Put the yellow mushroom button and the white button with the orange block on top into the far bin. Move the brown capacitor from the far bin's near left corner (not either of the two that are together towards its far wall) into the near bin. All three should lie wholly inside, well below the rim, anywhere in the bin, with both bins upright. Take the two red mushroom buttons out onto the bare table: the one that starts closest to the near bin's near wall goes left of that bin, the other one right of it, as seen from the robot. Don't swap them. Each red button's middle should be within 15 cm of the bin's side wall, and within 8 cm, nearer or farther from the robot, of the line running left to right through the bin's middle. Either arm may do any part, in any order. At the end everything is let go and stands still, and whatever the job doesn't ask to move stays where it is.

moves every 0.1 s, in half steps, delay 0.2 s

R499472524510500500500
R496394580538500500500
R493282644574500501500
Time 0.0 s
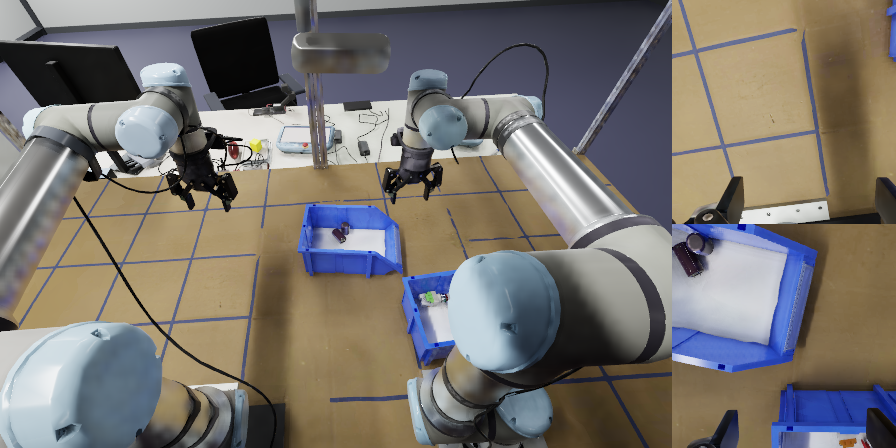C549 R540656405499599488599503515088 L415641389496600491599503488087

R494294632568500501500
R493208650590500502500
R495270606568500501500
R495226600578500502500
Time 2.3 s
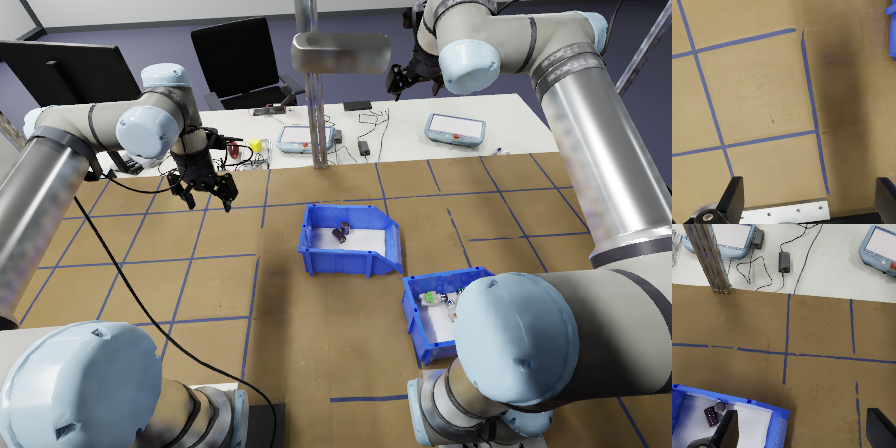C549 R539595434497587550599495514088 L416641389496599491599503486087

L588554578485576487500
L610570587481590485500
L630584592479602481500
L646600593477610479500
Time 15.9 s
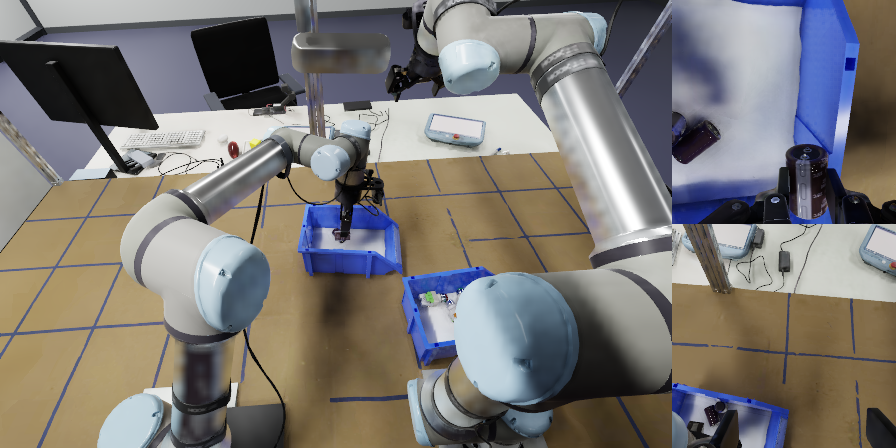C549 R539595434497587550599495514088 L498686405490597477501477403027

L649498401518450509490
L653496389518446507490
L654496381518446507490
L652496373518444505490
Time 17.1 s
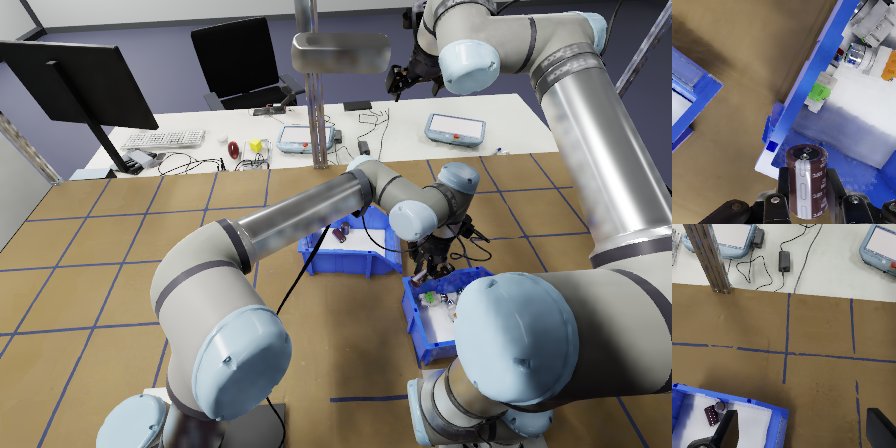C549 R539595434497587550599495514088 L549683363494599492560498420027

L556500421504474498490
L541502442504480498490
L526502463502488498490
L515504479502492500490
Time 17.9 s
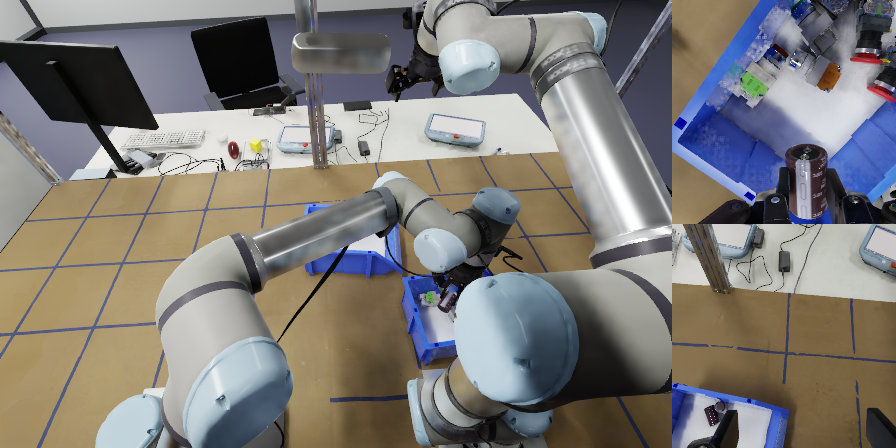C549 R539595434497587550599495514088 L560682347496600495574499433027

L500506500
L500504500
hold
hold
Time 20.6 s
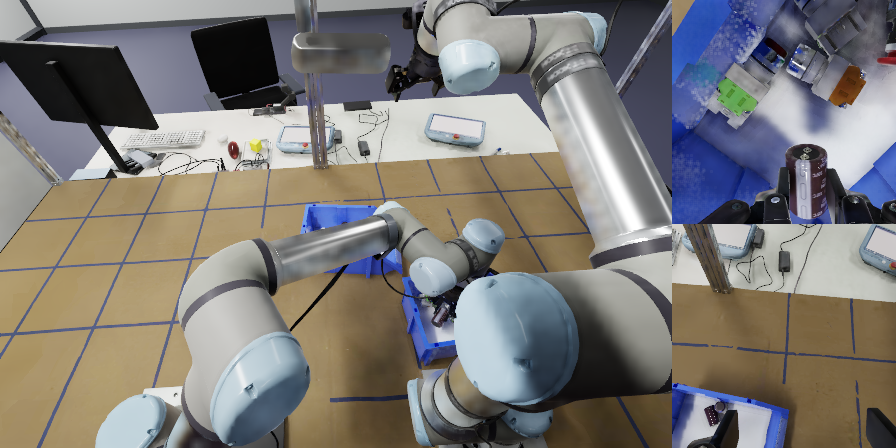C549 R539595434497587550599495514088 L560704347495600494574500433027

L496540498
L496536498
L496534498
L496530498
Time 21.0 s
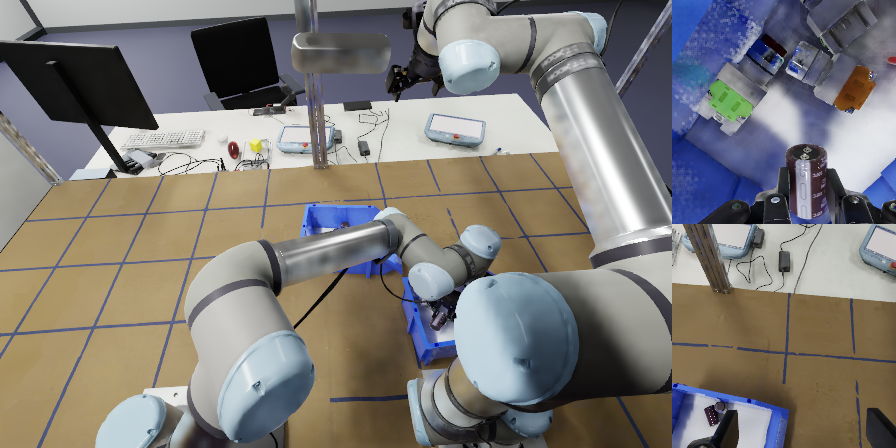C549 R539595434497587550599495514088 L560709347494600494574500433027

L496528500498500502490
L498524500
L498522500
L498518500
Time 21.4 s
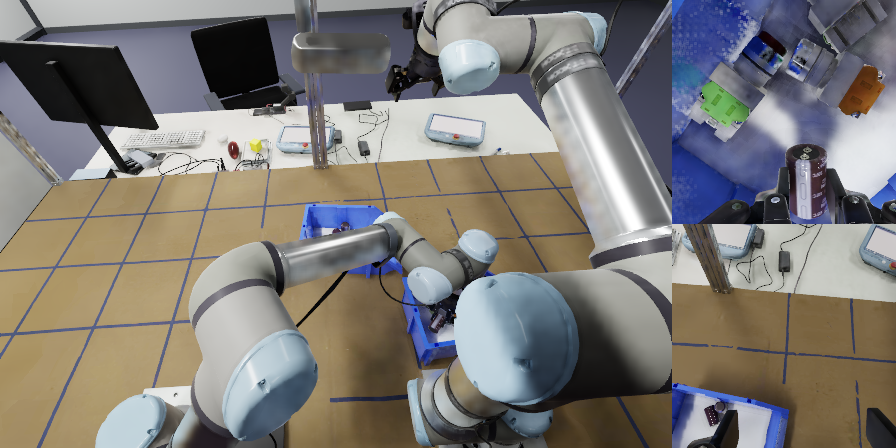C549 R539595434497587550599495514088 L560712346494600493574500433027

L498516500
L498514498
L496514498
L498514498
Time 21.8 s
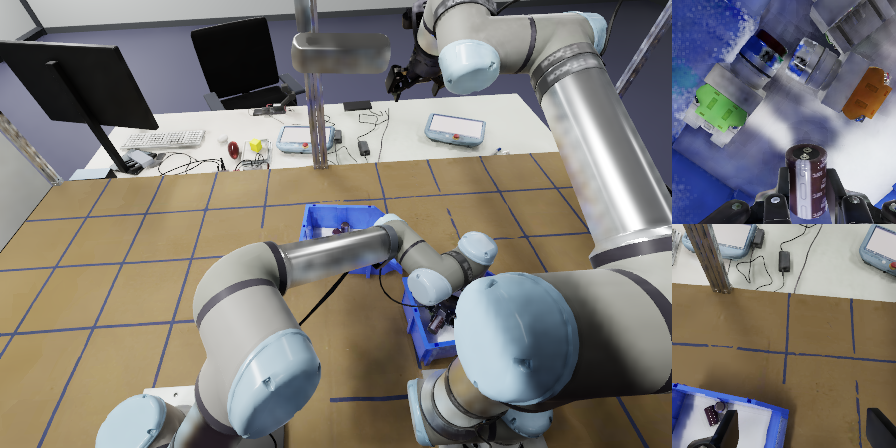C549 R539595434497587550599495514088 L560714346493600493574500433027

L498514498
L498512498
L498512498
L498512498
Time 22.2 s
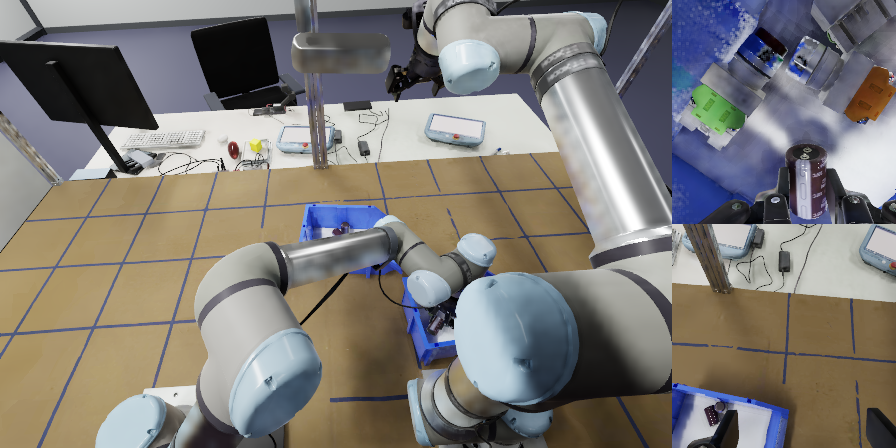C549 R539595434497587550599495514088 L560716346493600493574500433027

L498512498
L498512498
L498512498
L496512498
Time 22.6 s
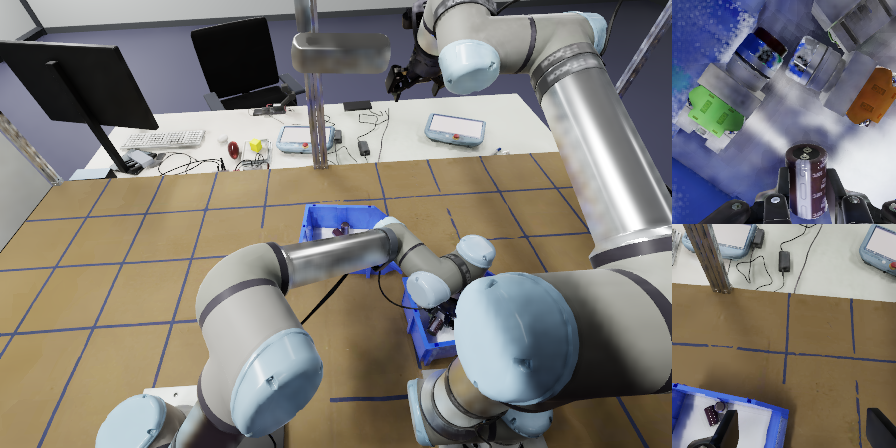C549 R539595434497587550599495514088 L560717346493600493574500433027

L496512498
L496512498
L496514498
L496512498
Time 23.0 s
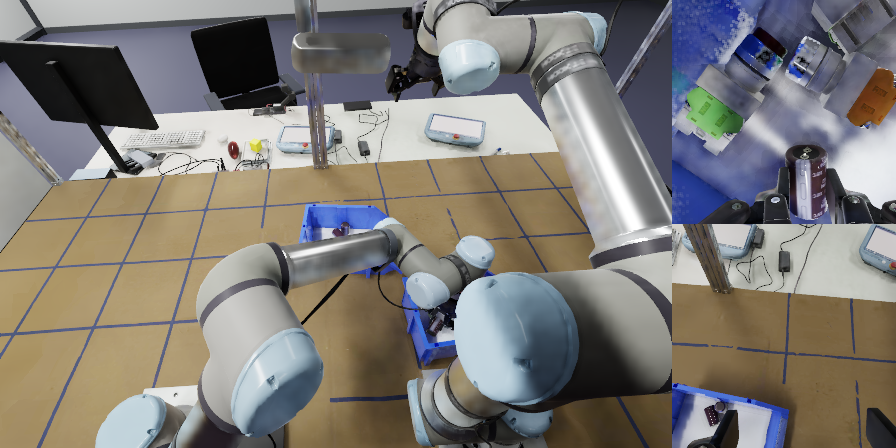C549 R539595434497587550599495514088 L560717346494600493574500433027

L496512498
L496510498
L496510498
L496510498
L496510498
L496510498
L496510498
L496510498
L496508498
L496508498
L496508498
L496508498
L496508498
L496508498498500502522
L496508498498500502522
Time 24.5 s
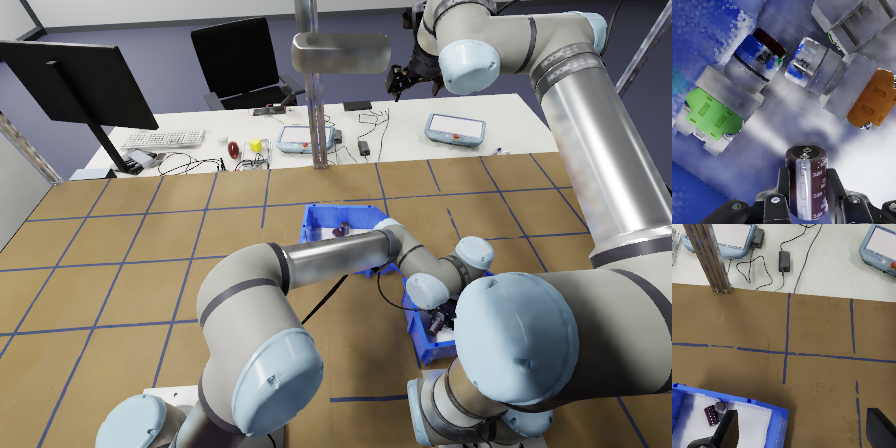C549 R539595434497587550599495514088 L560718346494600493574500433027

L496506498498500502522
L496502498498500502521
L496490498498500500518
L498474500
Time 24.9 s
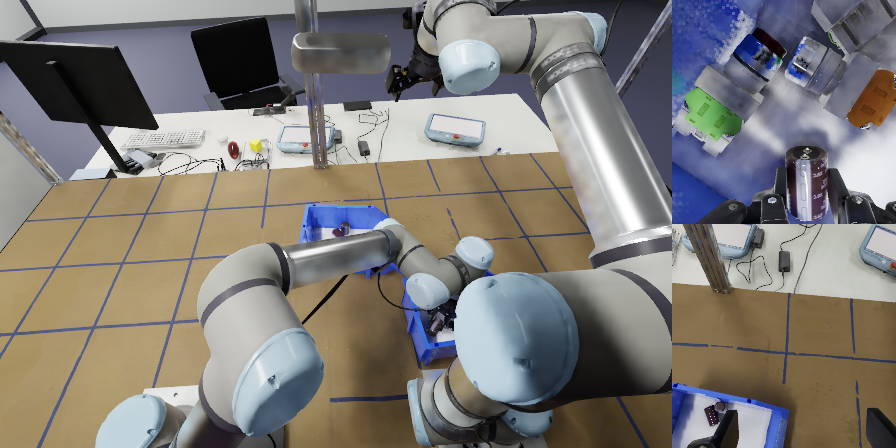C549 R539595434497587550599495514088 L560718346494600493574500433038

L500462502
L502450504
L502446504
L502448504
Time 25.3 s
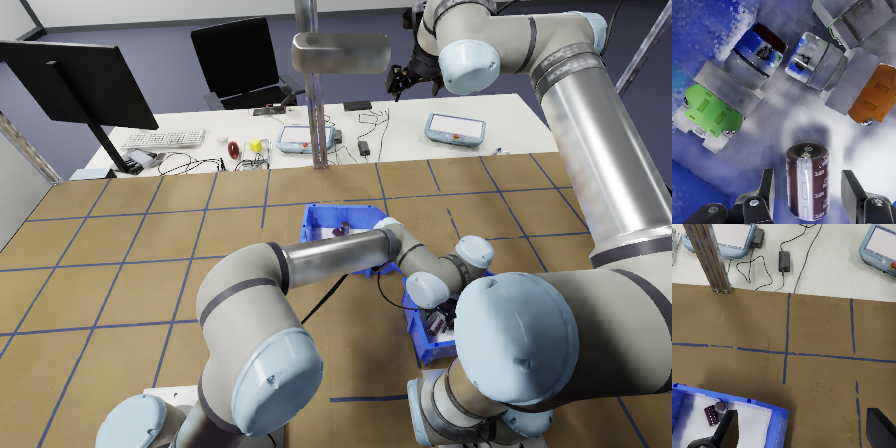C549 R539595434497587550599495514088 L559717346493599492574500433048

L502448504502498498500
L502448502
L502448502
L502460502
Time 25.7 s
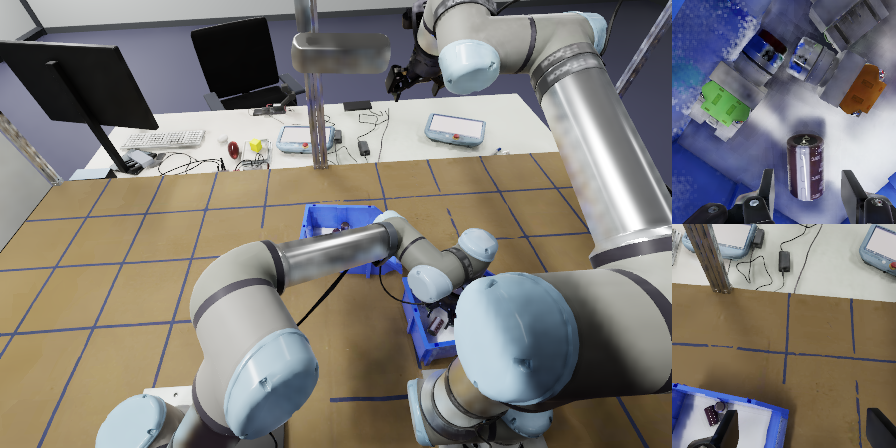C549 R539595434497587550599495514088 L560711346494600492574500433048

L502470502
L502482500
L500488500
L500492500
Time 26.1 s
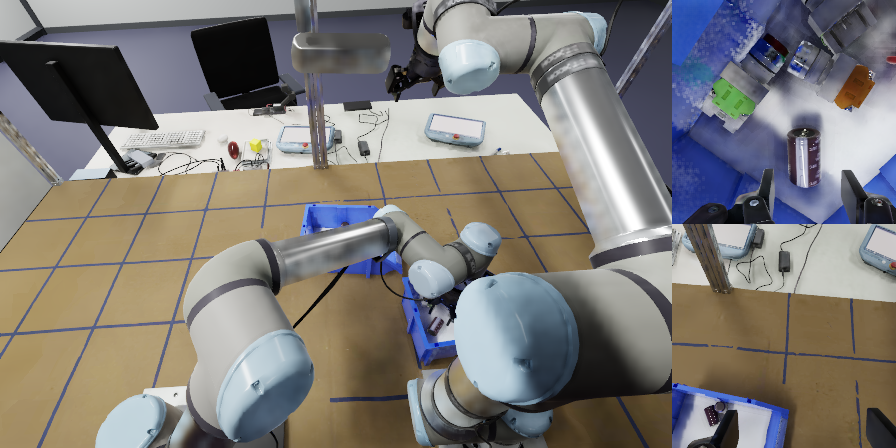C549 R539595434497587550599495514088 L560707347494600493574500433048

L500494500
L500494500
L500496500
hold
